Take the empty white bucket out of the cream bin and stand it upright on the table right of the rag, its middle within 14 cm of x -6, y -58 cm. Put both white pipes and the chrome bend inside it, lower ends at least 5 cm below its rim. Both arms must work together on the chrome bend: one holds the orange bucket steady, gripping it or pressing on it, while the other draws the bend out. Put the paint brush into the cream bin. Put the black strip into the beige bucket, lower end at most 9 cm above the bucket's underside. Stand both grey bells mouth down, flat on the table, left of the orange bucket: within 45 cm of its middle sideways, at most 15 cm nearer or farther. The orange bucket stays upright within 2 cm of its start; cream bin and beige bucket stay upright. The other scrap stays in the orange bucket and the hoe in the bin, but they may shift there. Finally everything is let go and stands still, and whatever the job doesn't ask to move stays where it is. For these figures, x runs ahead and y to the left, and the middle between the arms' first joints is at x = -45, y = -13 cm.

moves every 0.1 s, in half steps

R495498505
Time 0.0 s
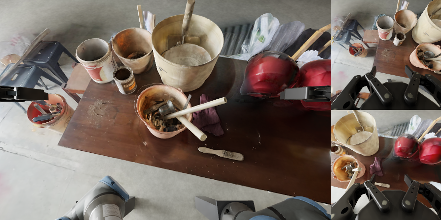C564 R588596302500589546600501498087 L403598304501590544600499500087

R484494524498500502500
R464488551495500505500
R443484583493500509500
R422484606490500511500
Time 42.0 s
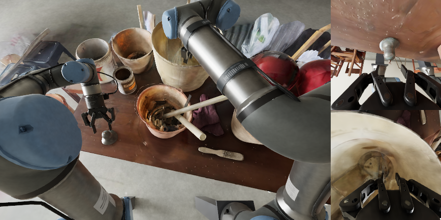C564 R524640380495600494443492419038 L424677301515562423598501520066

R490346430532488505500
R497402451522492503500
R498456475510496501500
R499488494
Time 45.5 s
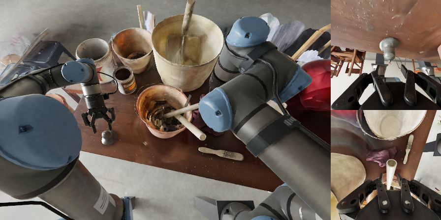C564 R543637320502600500497500400046 L424677301515562423598501520066

R502510500498500500460
R500508498498500498460
R500504498498500500460
R500502500500500500469
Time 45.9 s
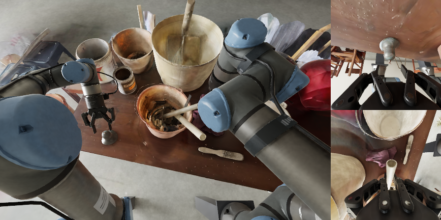C564 R543638320502600500497500400021 L424677301515562423598501520066

R502502500500500500478
R502502500500500500479
R500502500500500500479
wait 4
R508492499
R516486498
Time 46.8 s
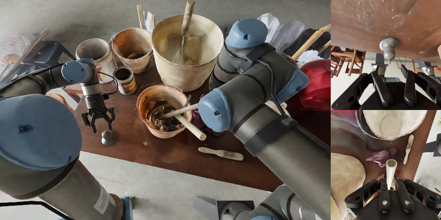C564 R543638320502600500497500400021 L424677301515562423598501520066

R524478500
R522476501
R522476501
R522478499
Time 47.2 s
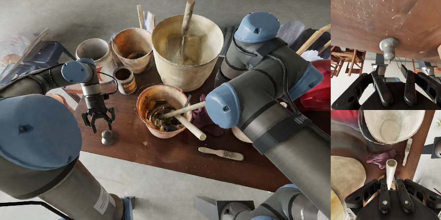C564 R547634320502600500497500400021 L424677301515562423598501520066

R522476499
R522476499
R522476501
R524478501
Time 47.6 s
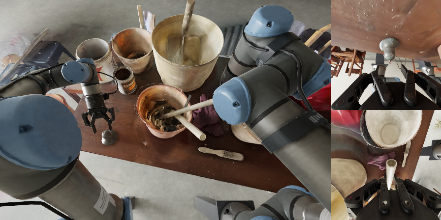C564 R551631319502600500497500400021 L424677301515562423598501520066

R522476501
R522476499
R522474499
R522474499
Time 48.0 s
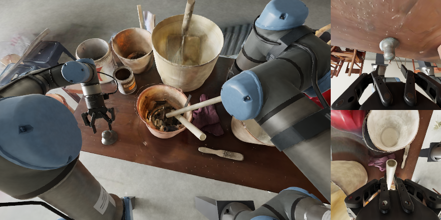C564 R555627319502600500497500400021 L424677301515562423598501520066

R518472501
R516472500
R512470502
R510468501
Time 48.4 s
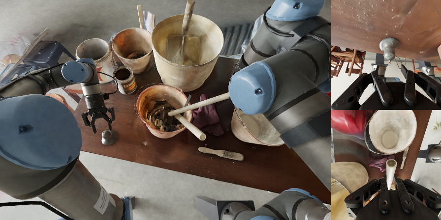C564 R558622319502600500497500400021 L424677301515562423598501520066

R506468501
R504468501
R502478500
R502488500
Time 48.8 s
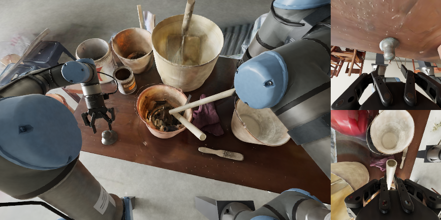C564 R558618319502600500497500400021 L424677301515562423598501520066

hold
hold
R525464498505508505490
R581394484516526514490
R629330460527542522490
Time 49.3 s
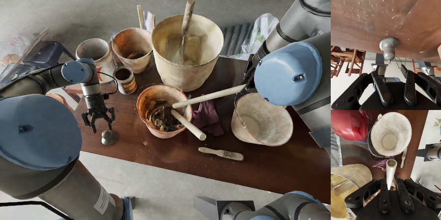C564 R567607318497600505487505401021 L424677301515562423598501520066

R620340451525540520490
R563414467515520510490
R516476490504506503490
hold
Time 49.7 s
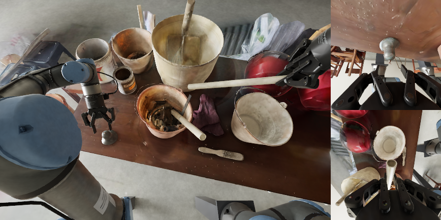C564 R579592313492599515474512404021 L424677301515562423598501520066

hold
hold
R525508494500508500490
R591534469500534498490
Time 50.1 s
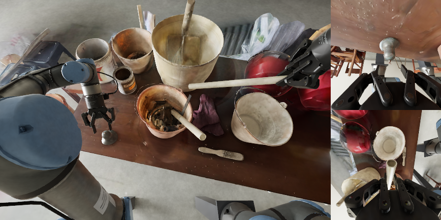C564 R579592312492599515473512404021 L424677301515562423598501520066

R672568428501568496490
R721592383503592496490
R719602354503598496490
R679594352503588496490
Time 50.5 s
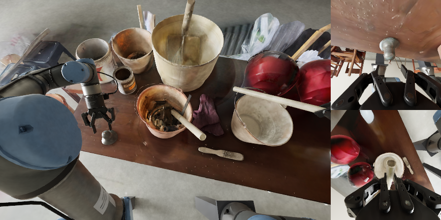C564 R614607295503599517431514429021 L424677301515562423598501520066

R613566389501562496490
R551530445500530498490
R512506486500508500490
hold
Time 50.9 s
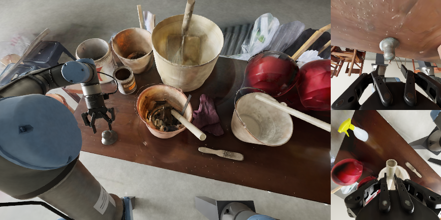C564 R628615281509598516415515450021 L424677301515562423598501520066

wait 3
R499560496491506505490
R494670475475516517490
R488714458467520521490
R491638464478514515490
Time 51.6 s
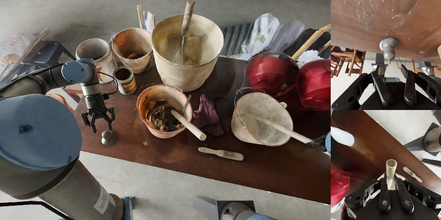C564 R627641276500600501410501457021 L424677301515562423598501520066

R496540487493504503490
hold
hold
hold
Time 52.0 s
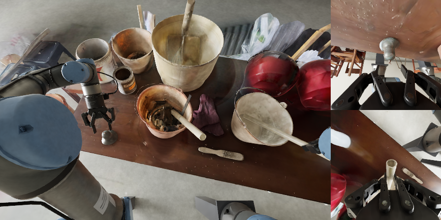C564 R627643276500600500410500457021 L424677301515562423598501520066

R497506504
R497512508
R497516510
R497518510
R495518509
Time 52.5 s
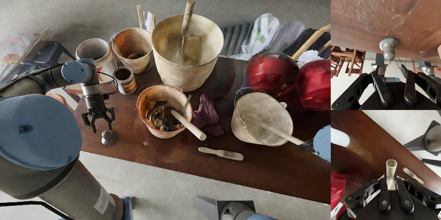C564 R626646277500600500410500457021 L424677301515562423598501520066

R495518509
R497516508
R497512506
R498508502500500500521
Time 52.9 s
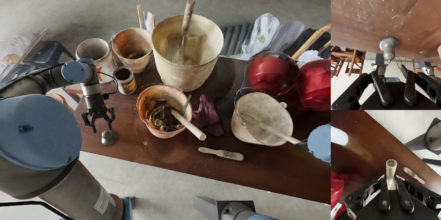C564 R625648278500600500410500457021 L424677301515562423598501520066

R498504500500500500521
R500502500500500500521
R500500500500500500514
hold
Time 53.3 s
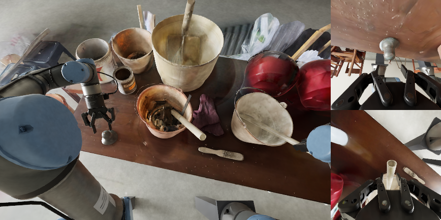C564 R625649278500600500410500457042 L424677301515562423598501520066

hold
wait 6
R500488500
R500476500
R500466500
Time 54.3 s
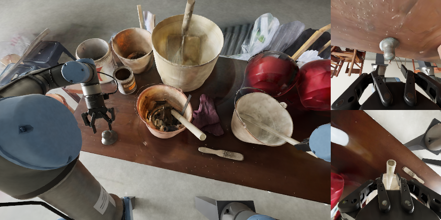C564 R625646278500600500410500457042 L424677301515562423598501520066

R500466500
R500466500
R500466502
R500478502
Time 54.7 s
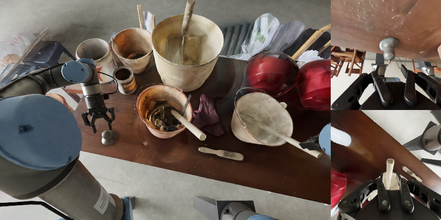C564 R625641278500600500410500457042 L424677301515562423598501520066

R500490500
hold
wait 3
L503490510501500504500
L513460538506504517500
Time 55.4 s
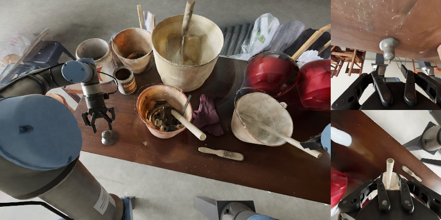C564 R625640278500600500410500457042 L424676303514563424598503520066

L532414573515510533500
L556368599526516546500
L582330605535516554500
L603304594541514554500
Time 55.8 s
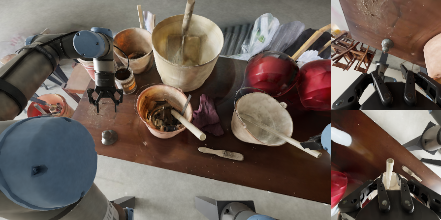C564 R625640278500600500410500457042 L435652319487575435595528514066

L615294571547510549500
L613306543547508541500
L594338520540506530500
L562394505526504518500
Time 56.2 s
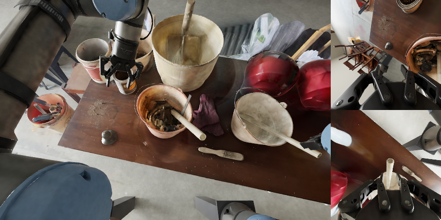C564 R625640278500600500410500457042 L454619327465584458587546519066

L526452502513502506500
L506488501
hold
hold
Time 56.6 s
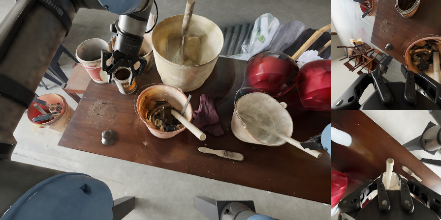C564 R625640278500600500410500457042 L456615327464585461586546520066

hold
L514504504502500502500
L552516520507500507500
L608534538516500513500
L665554548524500516500
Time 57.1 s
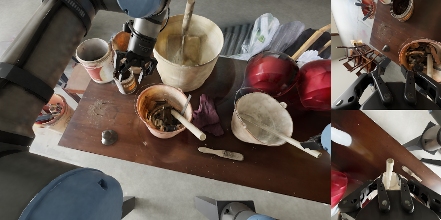C564 R625640278500600500410500457042 L468619331460585466584549524066

L706568542530498517500
L731578526534498515500
L736582504535498511500
L719580483533500507500
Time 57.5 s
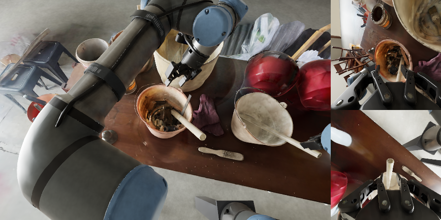C564 R625640278500600500410500457042 L509632335453587484579550535066

L680568474526500504500
L617546477518500503500
L552522489508500501500
L512506498
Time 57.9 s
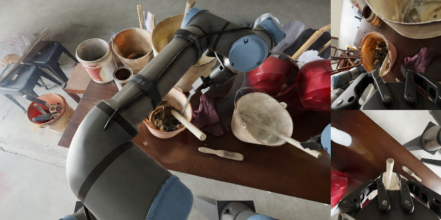C564 R625640278500600500410500457042 L529640332451587493579547540066

hold
hold
hold
L493510503498498498460
L487520504499496496460
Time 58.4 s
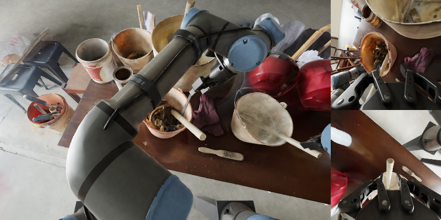C564 R625640278500600500410500457042 L528641332452587492579547540056

L483530506499496496462
L483526504501498496477
L486526502500500498492
L484526498
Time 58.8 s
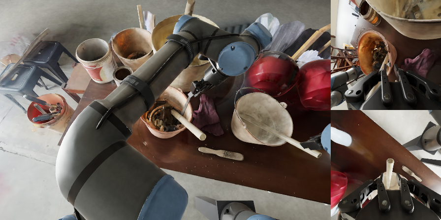C564 R625640278500600500410500457042 L525646332454588492579545541026

L486528496
L484528498
L488520498
L492512499
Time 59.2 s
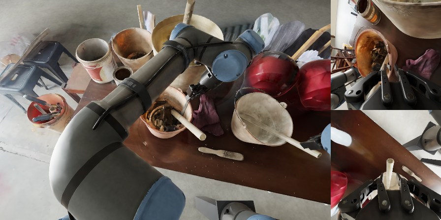C564 R625640278500600500410500457042 L523651332454588491579545541026

L496502499500500500474
L498500500500500500474
L498498500500500500476
L500498500500500500492
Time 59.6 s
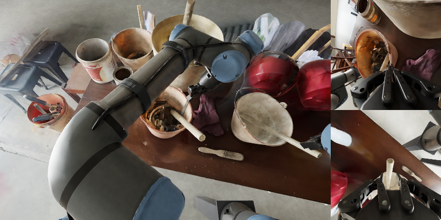C564 R625640278500600500410500457042 L523651332454588491579545541004

hold
hold
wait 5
L503490507
L504482511
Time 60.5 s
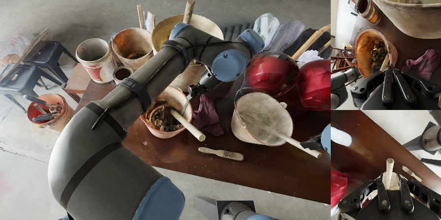C564 R625640278500600500410500457042 L523649332454588492579545541003

L508476515
L506480513
L508478513
L506478513
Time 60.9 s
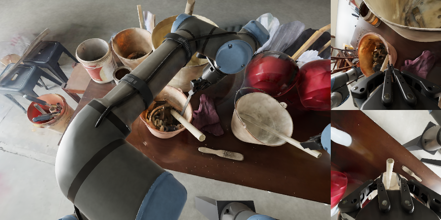C564 R625640278500600500410500457042 L524645334454588492579545541003

L508478515
L508478515
L508478515
L506478515
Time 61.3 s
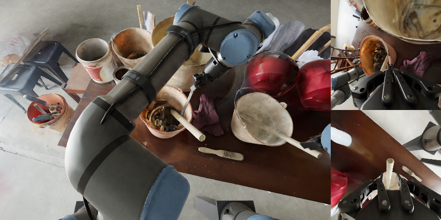C564 R625640278500600500410500457042 L526640337454588492579545541003

L506478515
L506478515
L508478513
L508478515
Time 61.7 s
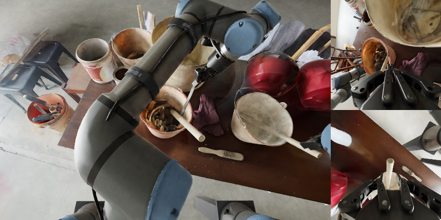C564 R625640278500600500410500457042 L527635340454588492579545541003

L508478515
L508478515
L506480513
L506480515
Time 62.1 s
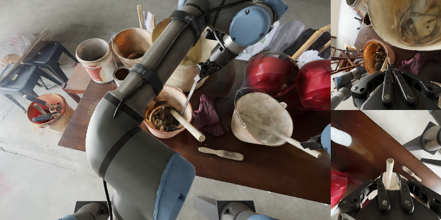C564 R625640278500600500410500457042 L529630342454588492579545541003

L504488511
L501496506
L500504500
L500504500
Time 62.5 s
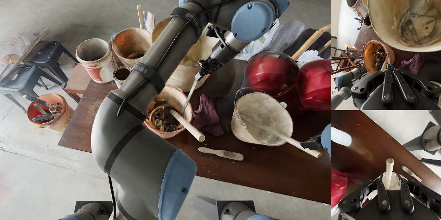C564 R625640278500600500410500457042 L529629343454588491579545541003

hold
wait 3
L492464497505502497496
L470366485514506490496
L437248462527512482496
